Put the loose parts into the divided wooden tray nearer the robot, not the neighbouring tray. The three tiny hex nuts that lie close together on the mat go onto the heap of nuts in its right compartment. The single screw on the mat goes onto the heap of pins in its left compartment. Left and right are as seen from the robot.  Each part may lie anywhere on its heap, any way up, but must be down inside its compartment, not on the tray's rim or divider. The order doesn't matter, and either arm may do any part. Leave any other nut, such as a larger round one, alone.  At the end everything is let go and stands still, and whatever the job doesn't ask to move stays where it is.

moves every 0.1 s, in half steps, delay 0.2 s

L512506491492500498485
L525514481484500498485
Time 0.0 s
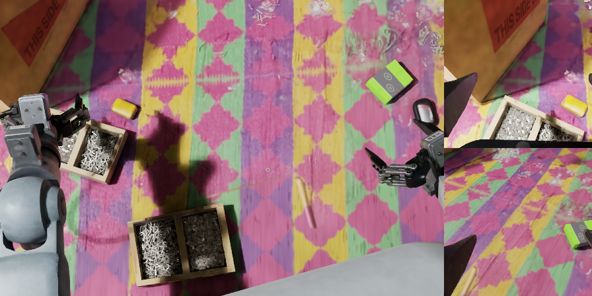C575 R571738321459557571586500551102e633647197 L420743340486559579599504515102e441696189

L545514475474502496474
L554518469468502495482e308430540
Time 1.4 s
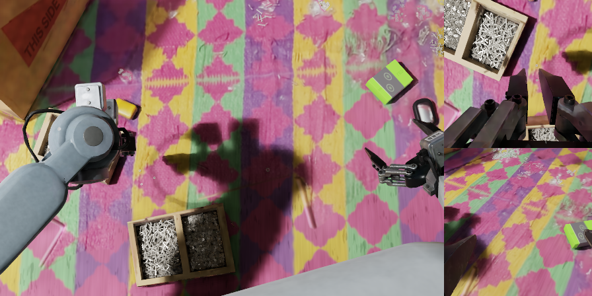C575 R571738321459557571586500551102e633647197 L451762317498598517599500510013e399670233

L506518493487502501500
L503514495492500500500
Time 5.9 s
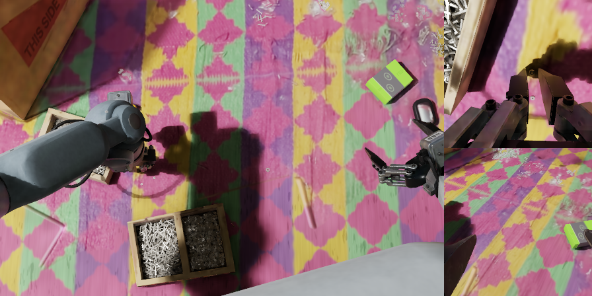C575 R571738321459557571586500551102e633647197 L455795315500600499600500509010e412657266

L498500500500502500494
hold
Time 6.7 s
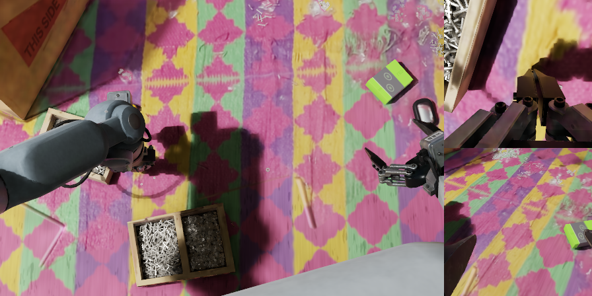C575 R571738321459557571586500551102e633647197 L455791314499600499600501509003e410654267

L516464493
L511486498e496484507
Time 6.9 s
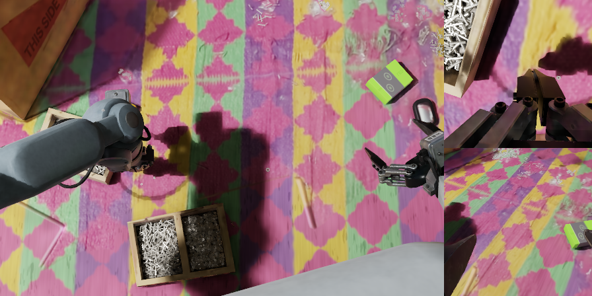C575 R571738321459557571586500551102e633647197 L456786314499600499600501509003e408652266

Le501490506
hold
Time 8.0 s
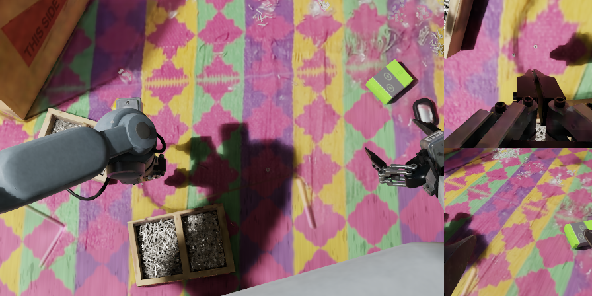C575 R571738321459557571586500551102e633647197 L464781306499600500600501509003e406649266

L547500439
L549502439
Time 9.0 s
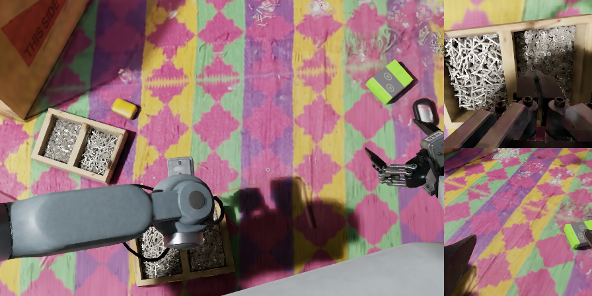C575 R571738321459557571586500551102e633647197 L487783279500600500600500508003e411661262

L503544486e516530485
L495528497500498502514e506520485
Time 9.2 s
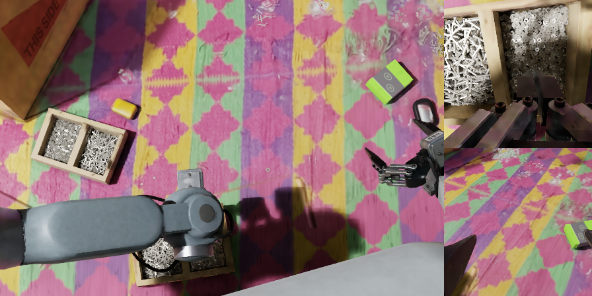C575 R571738321459557571586500551102e633647197 L489786276500600500600500508003e413663262

L498514498500498500510
L500490502500496500508
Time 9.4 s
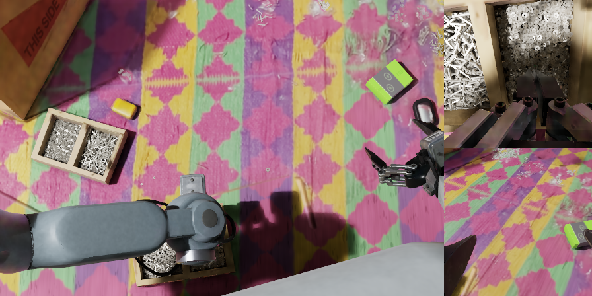C575 R571738321459557571586500551102e633647197 L489789276500600500600500508008e414666260

L500472502
L491456514500492500500
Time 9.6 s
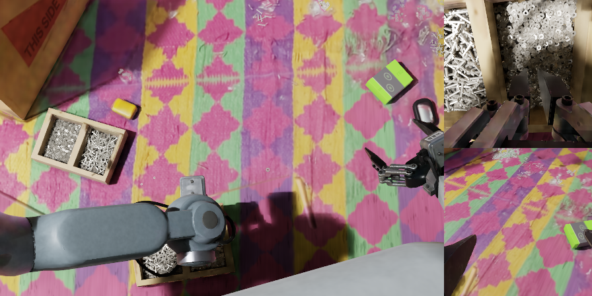C575 R571738321459557571586500551102e633647197 L488789276499600500600501509012e413665260

L483450531502490498500
L470468549502488498500
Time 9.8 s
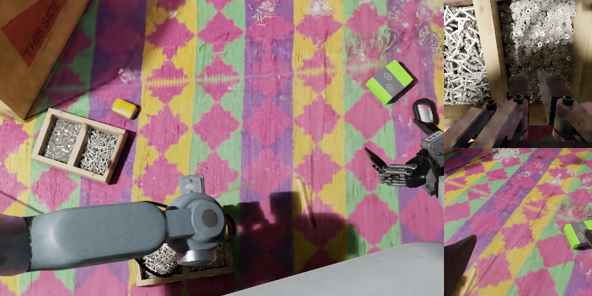C575 R571738321459557571586500551102e633647197 L487784277499600499599501512012e411663260

L465486555500488500500
L457496560500488500500
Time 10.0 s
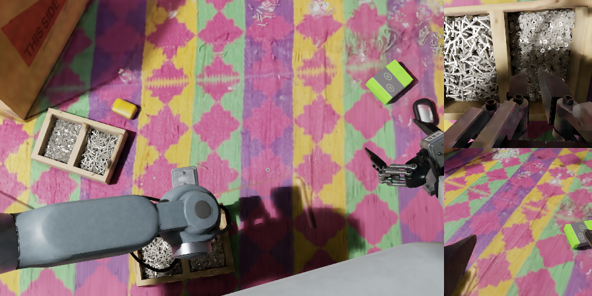C575 R571738321459557571586500551102e633647197 L485781281500600499599500516012e409661260

L455500561502488500500e486496489
L453500561502488502500e489500487
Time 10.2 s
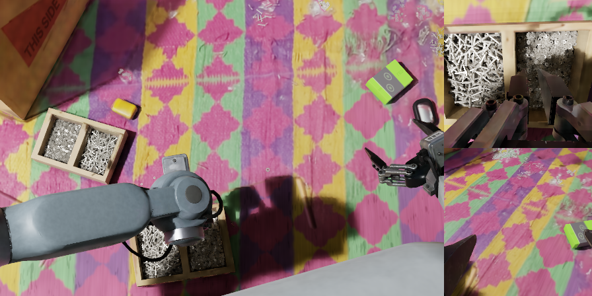C575 R571738321459557571586500551102e633647197 L482780285500600499598500519012e408660260

L458502556500488502500
L458504556500488500500
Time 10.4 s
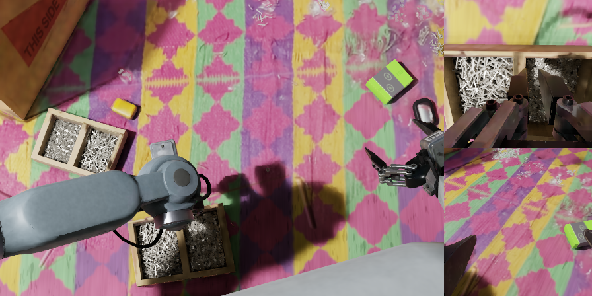C575 R571738321459557571586500551102e633647197 L478780292500600500597500522012e407659259

L454504559502488500500
L454514559502488500500
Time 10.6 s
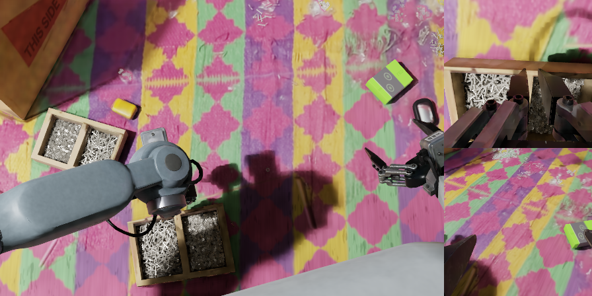C575 R571738321459557571586500551102e633647197 L473781298500600499596500527012e406659259

L459520552500488500500
L472516534500492502500
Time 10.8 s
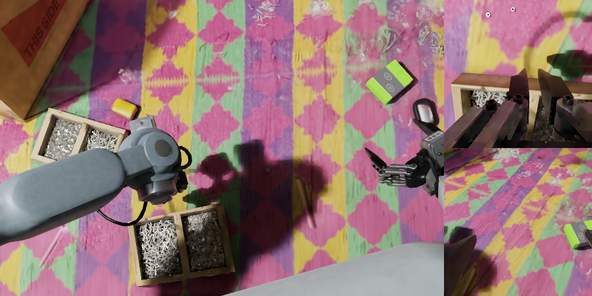C575 R571738321459557571586500551102e633647197 L469782303500600500595500530012e406659259

L480520526500494502500e509514498
L487524522500494500500e511518496
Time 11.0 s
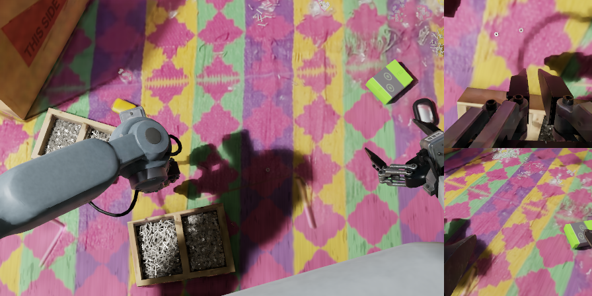C575 R571738321459557571586500551102e633647197 L467784306500600500595500532012e407659260

L486526517500492500500
L487522513
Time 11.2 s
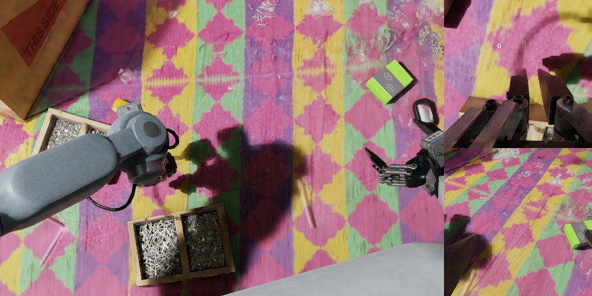C575 R571738321459557571586500551102e633647197 L466786308500600500594500534012e408661259

L490516510
L492514506500496500500
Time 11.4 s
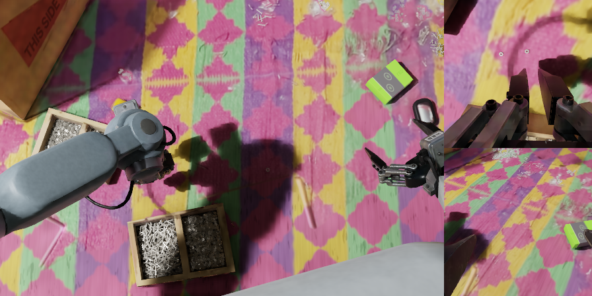C575 R571738321459557571586500551102e633647197 L465788310500600500594500535012e409661260

L495516503
L495516503
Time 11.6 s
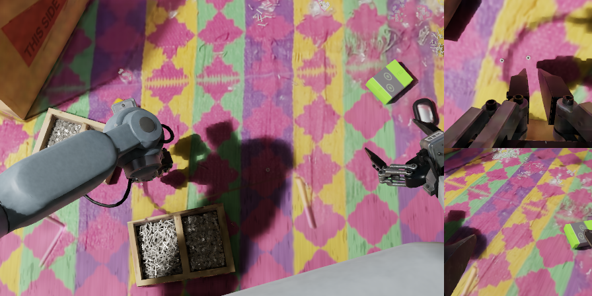C575 R571738321459557571586500551102e633647197 L464789310500600500593500536012e409662260

L493516505
L493516505500496500500
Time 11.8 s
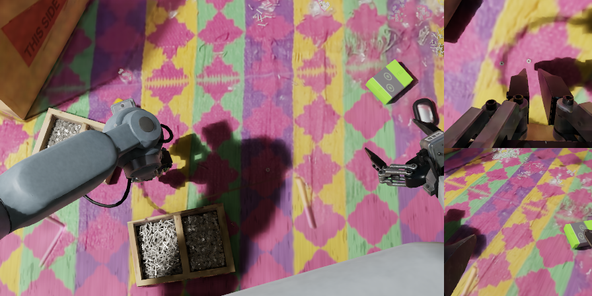C575 R571738321459557571586500551102e633647197 L464790311500600500593500537012e410662260

L496512501
L498506500
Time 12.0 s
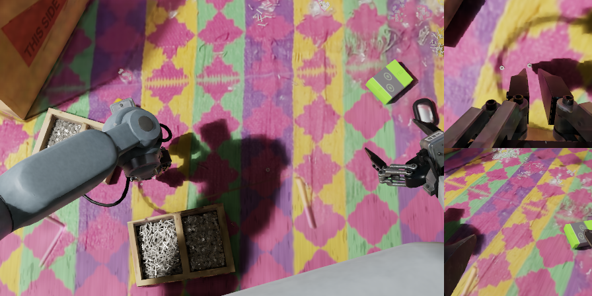C575 R571738321459557571586500551102e633647197 L463792311500600500593500538012e411663260

hold
hold
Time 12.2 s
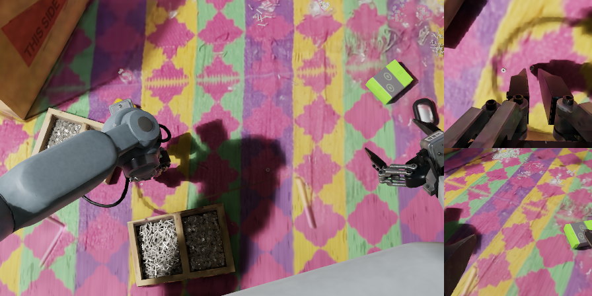C575 R571738321459557571586500551102e633647197 L463792311500600500593500538012e411663260

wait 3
L500506498
L500512498
L500512498
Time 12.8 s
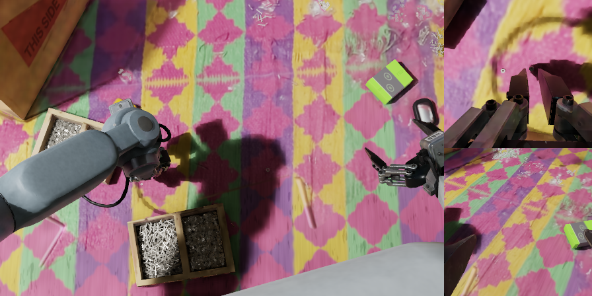C575 R571738321459557571586500551102e633647197 L463792311500600500592500538012e411663260

L498512500
L498508500
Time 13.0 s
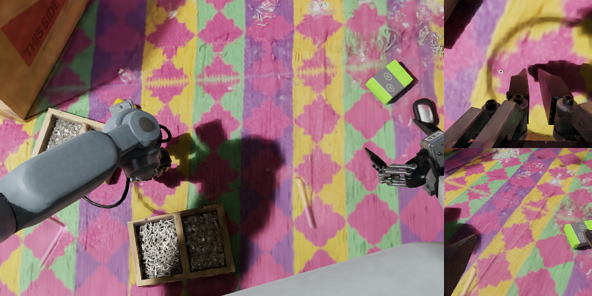C575 R571738321459557571586500551102e633647197 L464794311501600500592499539012e412664260

L497506497
L497504497
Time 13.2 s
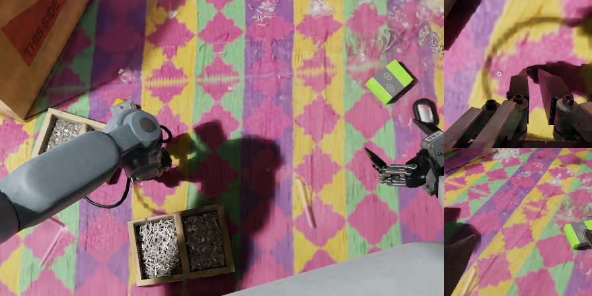C575 R571738321459557571586500551102e633647197 L464794312500600500592499539012e412664260

L498504498
L498504498500502502487
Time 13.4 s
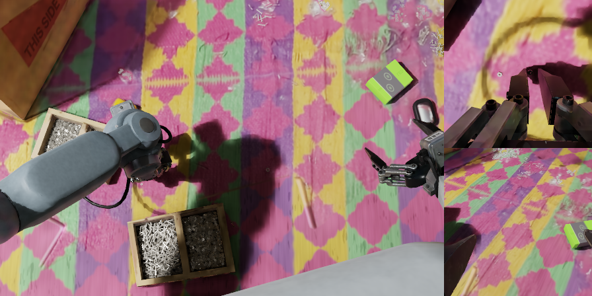C575 R571738321459557571586500551102e633647197 L463794312500600500592499539012e412664260

L498502498500502502487
L498502498498500502493
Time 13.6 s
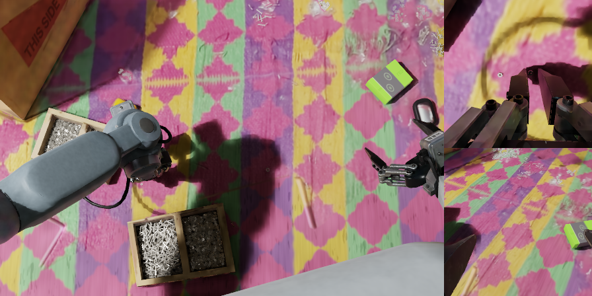C575 R571738321459557571586500551102e633647197 L464795312500600500592500538006e412664260

hold
hold
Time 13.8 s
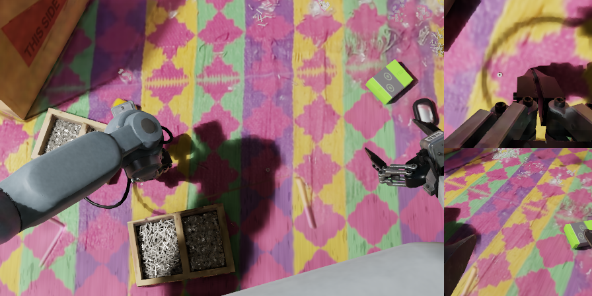C575 R571738321459557571586500551102e633647197 L464795311500600500592500538003e413665260

hold
L498486498
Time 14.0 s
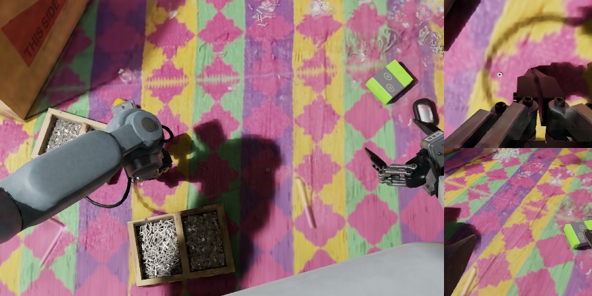C575 R571738321459557571586500551102e633647197 L464795311500600500592500538003e413665260

L501470496
L507452495
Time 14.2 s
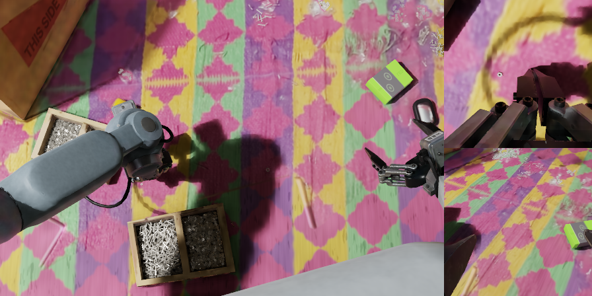C575 R571738321459557571586500551102e633647197 L463794310499600499592501538003e412664260

L515442495
L515460497
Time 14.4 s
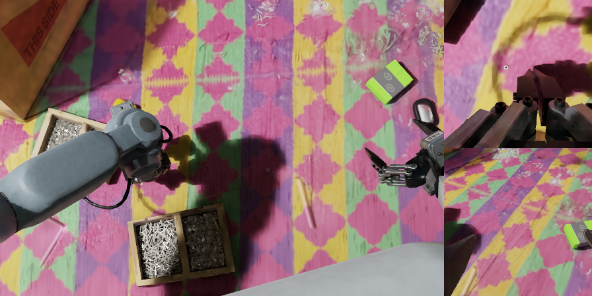C575 R571738321459557571586500551102e633647197 L463790309499600498592502539003e410663260

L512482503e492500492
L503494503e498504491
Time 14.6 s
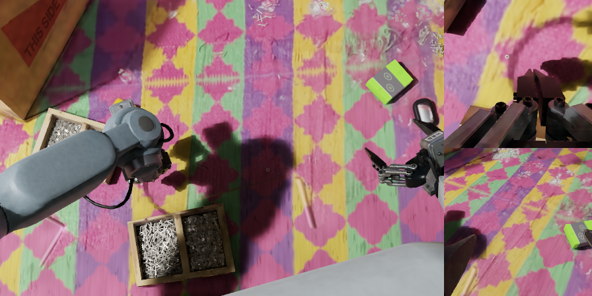C575 R571738321459557571586500551102e633647197 L464786309499600499592501538000e409661259

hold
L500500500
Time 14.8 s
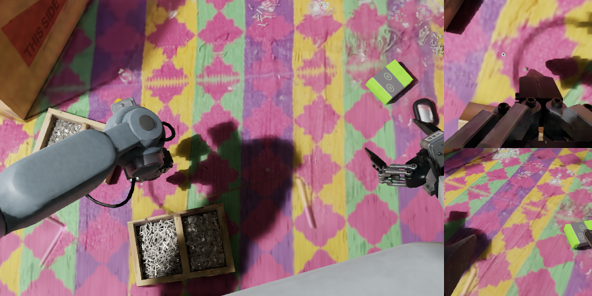C575 R571738321459557571586500551102e633647197 L464786309499600499592501538000e408662259

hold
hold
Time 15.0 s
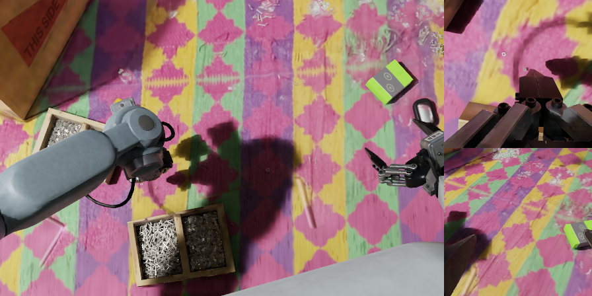C575 R571738321459557571586500551102e633647197 L465786309500600499592501538001e408662258

hold
L499510494500500500514
L498518489500500500513
L496520489500500500511
L497512493
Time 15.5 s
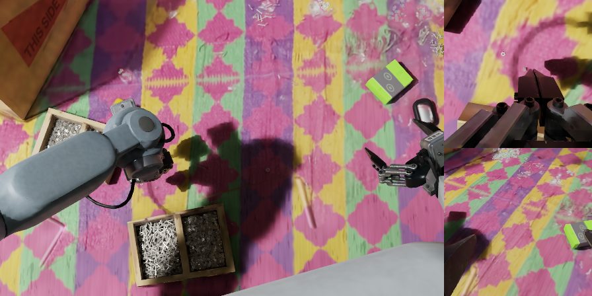C575 R571738321459557571586500551102e633647197 L465788308500600499592500538011e408663258

L499510496
L499514496
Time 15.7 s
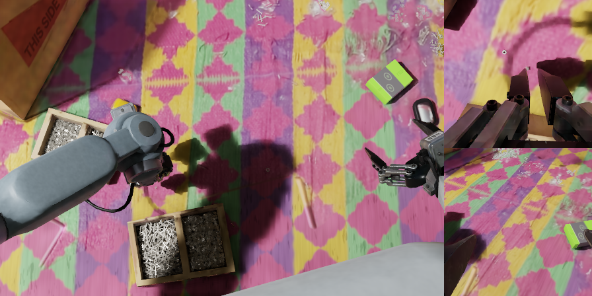C575 R571738321459557571586500551102e633647197 L464789307500600499592500538012e408663257

L498516491
L498516491
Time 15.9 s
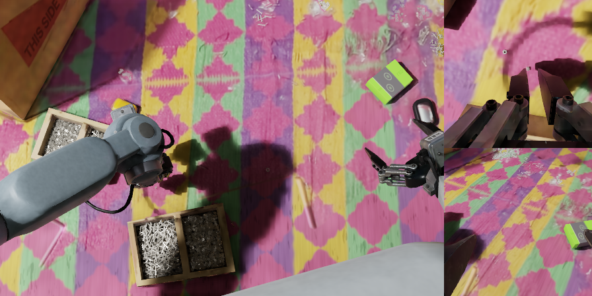C575 R571738321459557571586500551102e633647197 L464790307500600499592500538012e409663257

L499512494
L498508498
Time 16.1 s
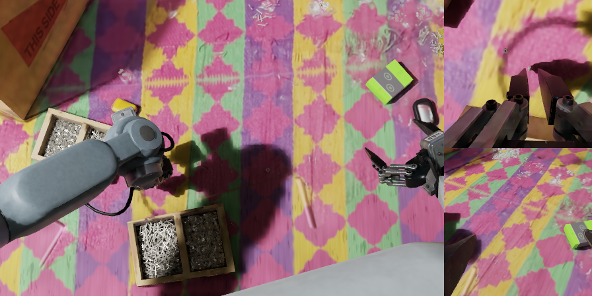C575 R571738321459557571586500551102e633647197 L464791306500600499592500538012e409664257

hold
hold
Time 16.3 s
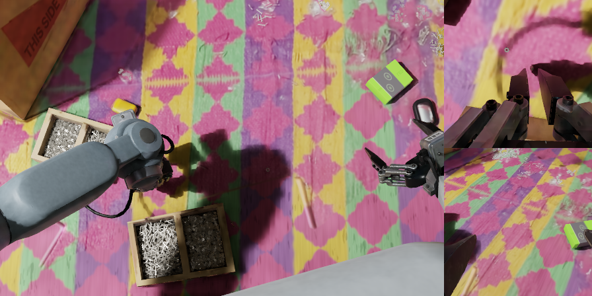C575 R571738321459557571586500551102e633647197 L464792306500600499592500538012e409664257

hold
hold
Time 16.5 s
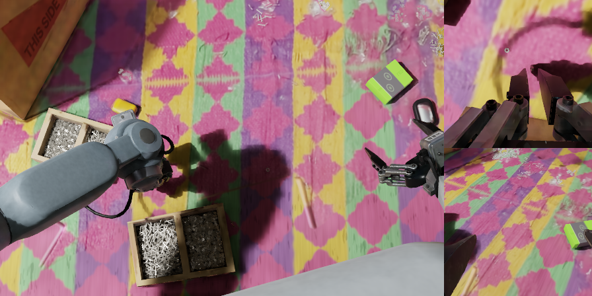C575 R571738321459557571586500551102e633647197 L464792306500600499592501538012e409664257

L500506498
L502512498
L500514498
L500512500
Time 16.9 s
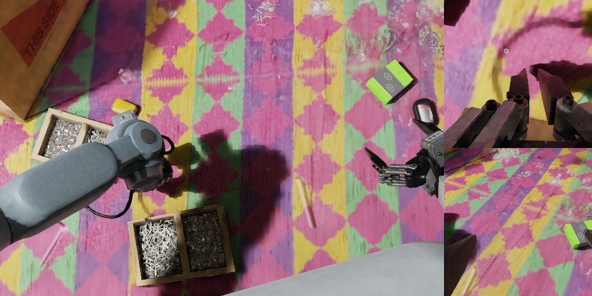C575 R571738321459557571586500551102e633647197 L464793306500600499592500538012e410665257

L498508502
L500504500
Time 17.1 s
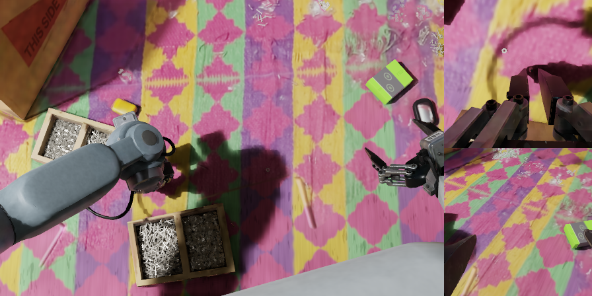C575 R571738321459557571586500551102e633647197 L464794306500600499592501538012e410665257

hold
L500502500
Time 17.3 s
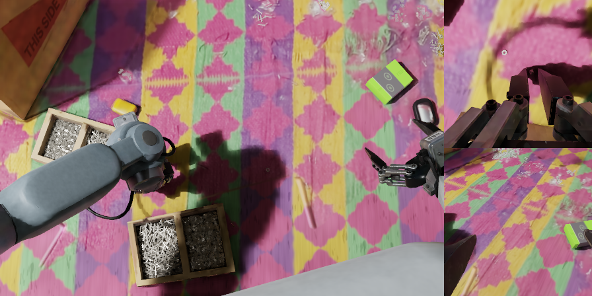C575 R571738321459557571586500551102e633647197 L464795306500600499592501538012e410665257

L500502500500500500495
L500502500500500500495
L500502500500500500495
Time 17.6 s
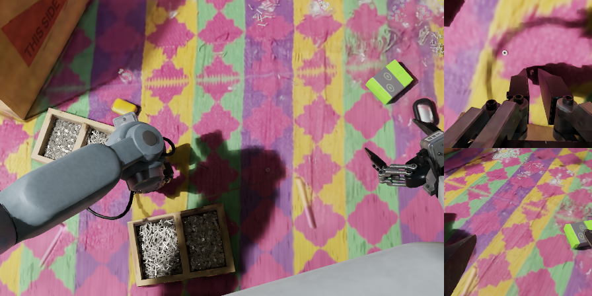C575 R571738321459557571586500551102e633647197 L464795306500600499592501538011e411666257

L500500498500500500495
L500500498500500500495
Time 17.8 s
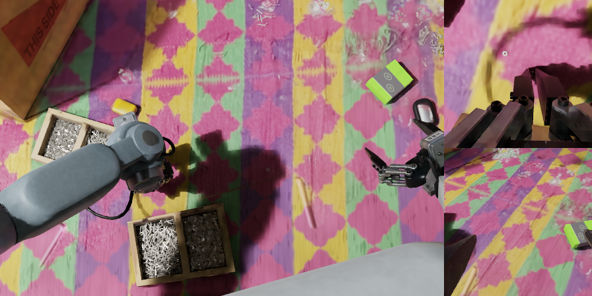C575 R571738321459557571586500551102e633647197 L464795306500600499592501538005e411666257

hold
hold
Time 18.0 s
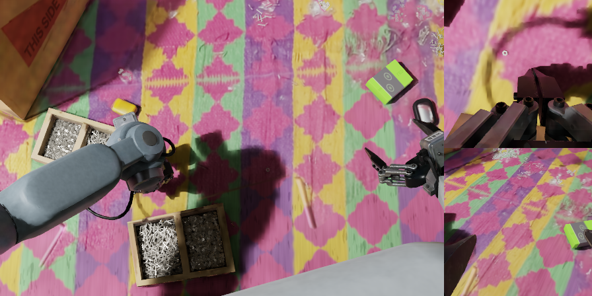C575 R571738321459557571586500551102e633647197 L464795306500600499592501538002e411666257

hold
L500484498500500500508
L503470497
L509452498
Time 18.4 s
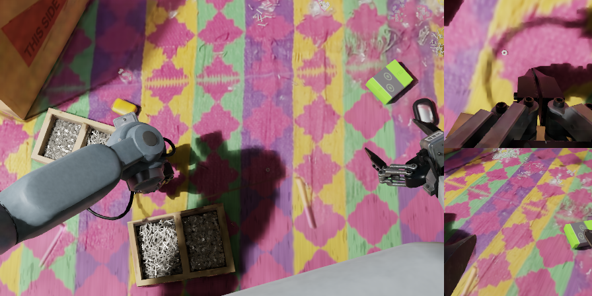C575 R571738321459557571586500551102e633647197 L464794305499600499592501538002e410665257

L515442497
L513462499
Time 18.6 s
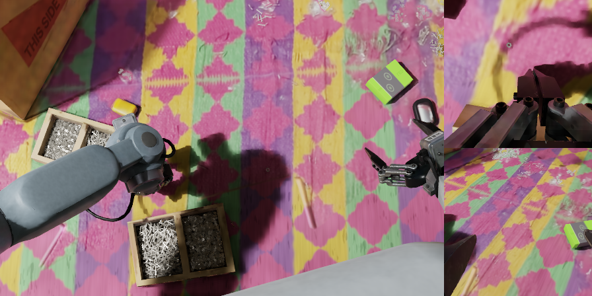C575 R571738321459557571586500551102e633647197 L465789304499600499592502538002e408663256

L509484504e494502490
L501496504e498504491
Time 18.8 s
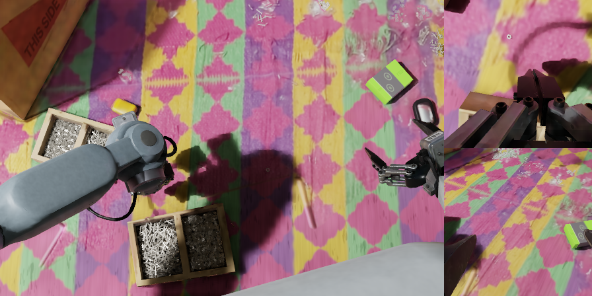C575 R571738321459557571586500551102e633647197 L466786303499600499592501538002e407663256

hold
hold
